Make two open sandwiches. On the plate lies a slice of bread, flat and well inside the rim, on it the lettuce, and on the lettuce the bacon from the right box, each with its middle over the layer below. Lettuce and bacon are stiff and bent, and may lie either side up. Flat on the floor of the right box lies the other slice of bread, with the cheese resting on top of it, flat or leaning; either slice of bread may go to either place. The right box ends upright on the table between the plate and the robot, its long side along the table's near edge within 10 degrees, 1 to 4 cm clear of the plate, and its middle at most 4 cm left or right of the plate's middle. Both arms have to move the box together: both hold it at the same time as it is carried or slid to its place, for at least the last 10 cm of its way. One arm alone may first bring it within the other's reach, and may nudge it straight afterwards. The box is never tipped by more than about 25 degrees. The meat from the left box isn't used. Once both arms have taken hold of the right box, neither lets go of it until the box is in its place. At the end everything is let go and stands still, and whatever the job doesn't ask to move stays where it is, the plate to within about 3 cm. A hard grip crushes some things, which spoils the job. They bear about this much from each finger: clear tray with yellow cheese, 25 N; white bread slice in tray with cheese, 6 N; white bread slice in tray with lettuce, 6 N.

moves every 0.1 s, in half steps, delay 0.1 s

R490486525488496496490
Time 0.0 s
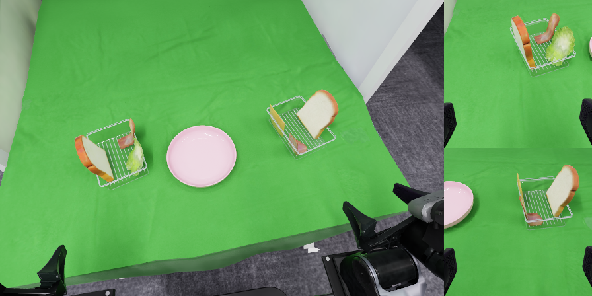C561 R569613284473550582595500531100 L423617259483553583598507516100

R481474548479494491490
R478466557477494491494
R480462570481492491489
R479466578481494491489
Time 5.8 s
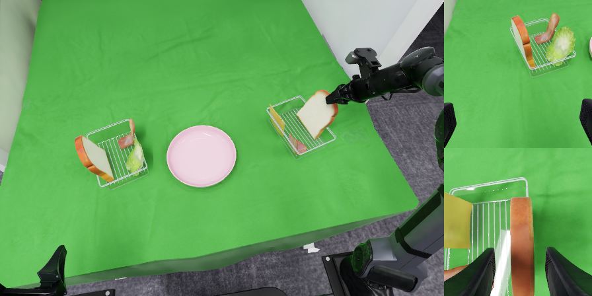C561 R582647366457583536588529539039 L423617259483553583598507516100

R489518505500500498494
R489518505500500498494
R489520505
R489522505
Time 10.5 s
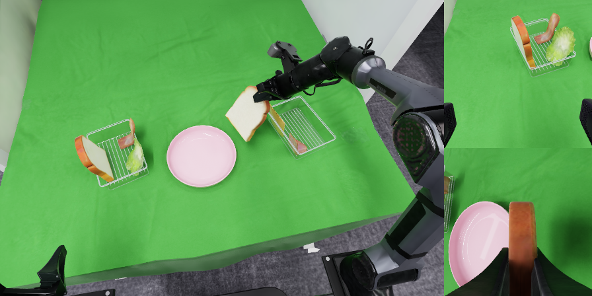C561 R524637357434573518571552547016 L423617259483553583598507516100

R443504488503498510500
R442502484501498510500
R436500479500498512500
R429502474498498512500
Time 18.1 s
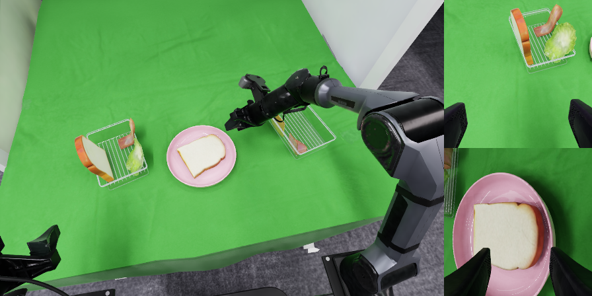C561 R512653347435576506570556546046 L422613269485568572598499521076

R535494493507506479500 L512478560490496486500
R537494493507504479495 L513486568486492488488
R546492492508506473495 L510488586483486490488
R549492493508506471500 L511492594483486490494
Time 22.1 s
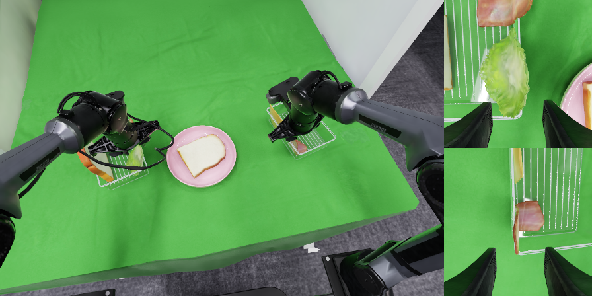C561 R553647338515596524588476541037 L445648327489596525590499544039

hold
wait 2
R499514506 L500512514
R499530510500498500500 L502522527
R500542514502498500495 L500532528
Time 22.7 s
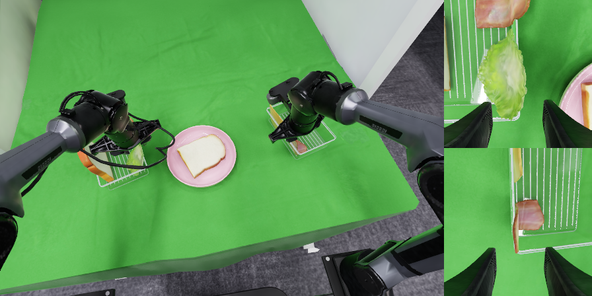C561 R553648338515596524588476541037 L446650329489596525590499544039

R502550516500498500495 L497534522
R500538512500498500493 L494522513
R502534512500500500492 L493520509500500498495
R504532513500500500492 L491520507500498498495
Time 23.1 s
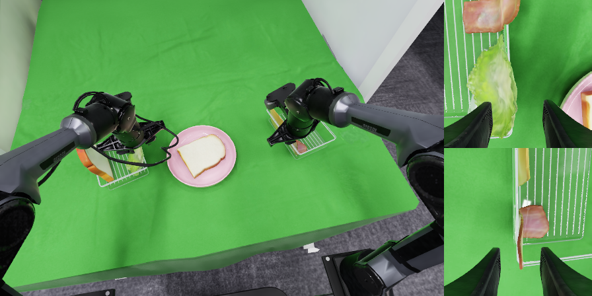C561 R553653339515596525587475542027 L447654332489596525590499543037

R506534513500500500493 L491522507500498500492
R505528509 L492518503500498500494
R503520506500500502492 L492518501498500500492
R503512505500502502492 L492518501498500500492
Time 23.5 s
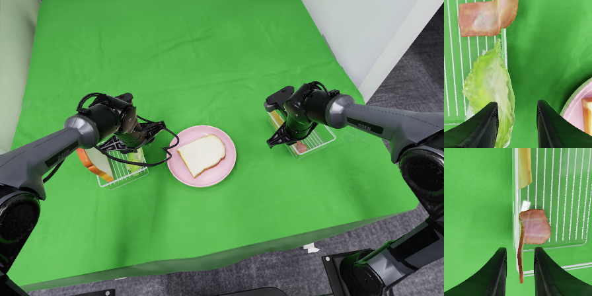C561 R553656340515596525587475543018 L447657333489596526590498543027

R503510505498502500493 L490522501498498500494
R501510504498500500494 L490522501
R501510504498500500495 L490518501
R501506504500500500495 L490514497498500500495
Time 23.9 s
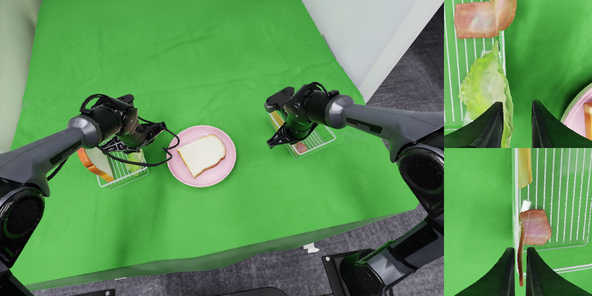C561 R554658340515596525587475542006 L447659334490596526590498543022

R499502504500500502495 L491510495498500500495
R497500504 L491508495498500502492
R497500504 L491508493498498502493
L491508493498498502494
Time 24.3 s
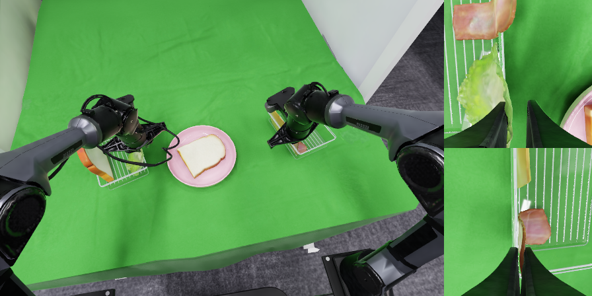C561 R554658340515596525587476542004 L446660334490596526590498543011

R498502502500500500506 L493506495498500500495
L494504497500500500495
L498502500500500500495
L498502498500498500495
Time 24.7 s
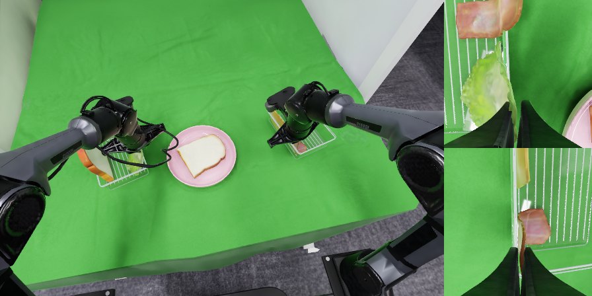C561 R554657340515596525588476542004 L446660334489596525590499543004

hold
hold
L498500498500500500506
hold
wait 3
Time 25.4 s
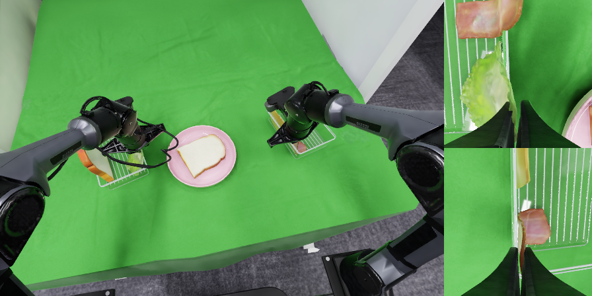C561 R554657340515596525588476542004 L446660334489596526590498543004

R509468505 L498464498
R521434509 L496428497
R529406510 L504402499500506502500
R537388507 L516388502503512505500
R528416502 L532400500505522509500
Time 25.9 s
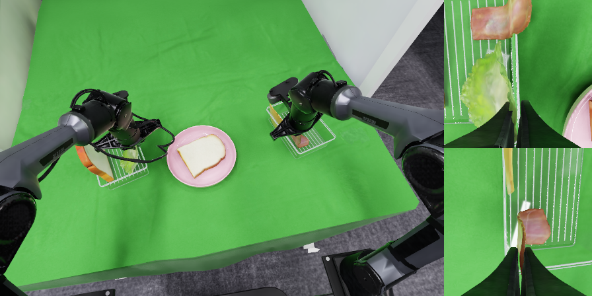C561 R556648344514596525587476543004 L444650333487596524591502542004

R519448495 L545412498505528511500
R509474491 L557434496504538517500
R507480491 L559448498505542519500
R507480493 L561468498507544521500
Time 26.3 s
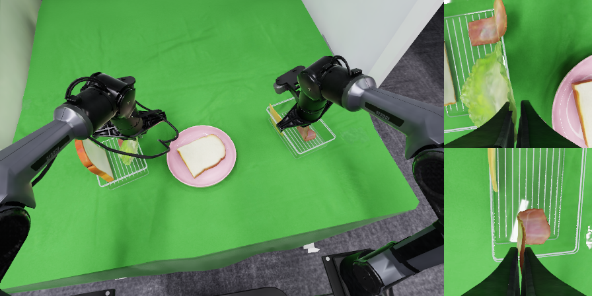C561 R558644344515596524587476543004 L450641332484595527596508526004

R507480493 L561482498507544521500
R505482495 L561496498509546521500
R503488496 L561508496507546521500
R502494498 L563518497507546521500
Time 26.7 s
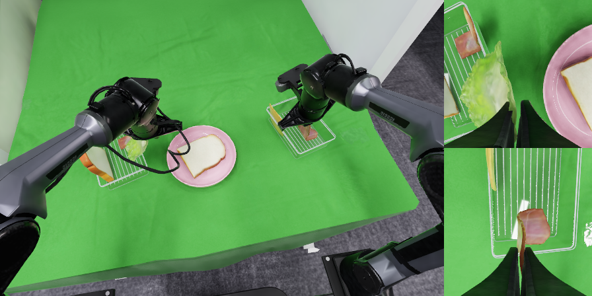C561 R558642343515596524587476542004 L458641331480592534598520503004

L565520499507546521500
L565524499507546521500
L565524499507546521500
L565522499505546521500
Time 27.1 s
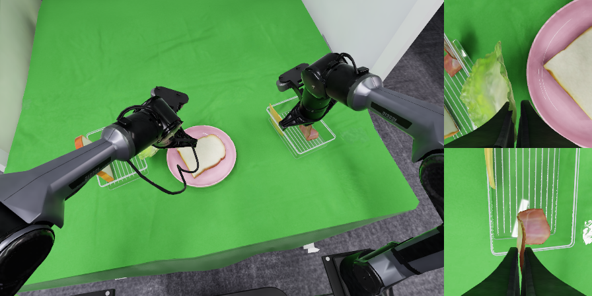C561 R559641343515596524587476542004 L466646330478589541593531480004

L565522499505546523500
L565520497505546521500
L567518497507546521500
L567514497507546521500
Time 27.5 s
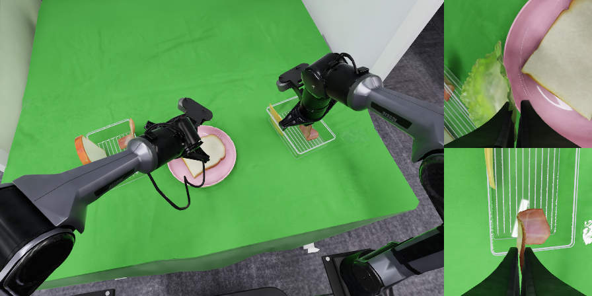C561 R559641343515596524587476542004 L474650330478586547581543459004

L567510497507546521500
L549502497504532515500
L545500496504528513500
L543500498504528513500
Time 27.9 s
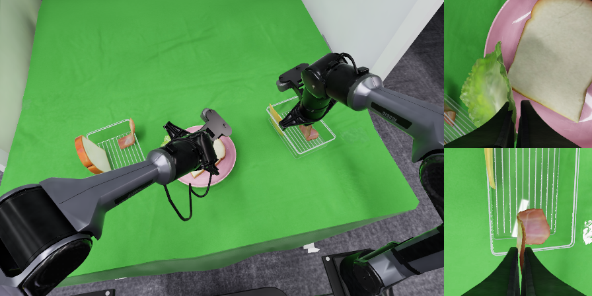C561 R559641343515596524587476542004 L481653329480583552567551446004

L547500498504528513500
L538496499503522506500
L536494499503518505500
L536492501503516505500
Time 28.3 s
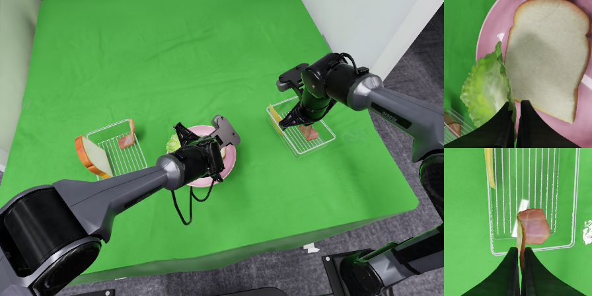C561 R559641343515596524587476542004 L485654329481582555557555439004

L536492501505518505500
L538492501505518505500
L538490501505518505500
L536492501503518505500
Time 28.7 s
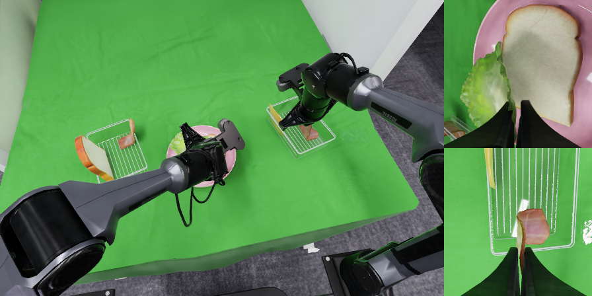C561 R559641343515596524587476542004 L487655328481580557550557435004

L532490502504512503500
L528488504504508499500
L524486503505506497500
L522486503505504497500
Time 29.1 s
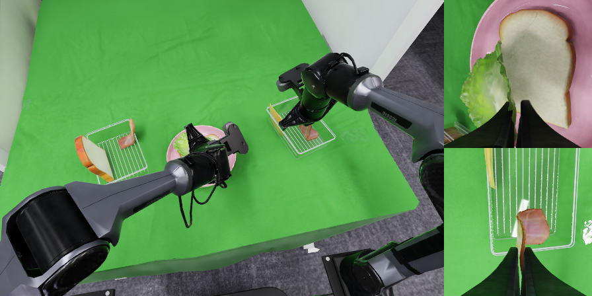C561 R559641343515596524587476542004 L489655328482580557546558433004

L522486503505504497500
L520488503
L518488502
L512492502
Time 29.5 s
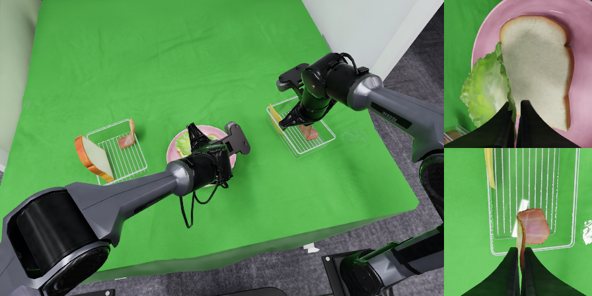C561 R559641343515596524587476542004 L490654328484579558545559433004

L506496501
hold
hold
hold
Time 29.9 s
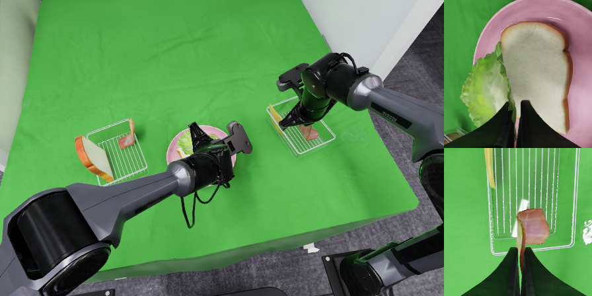C561 R559641343515596524587476542004 L491654328484579559545559433004

L505510511
L509520521
L509528525
L505532523
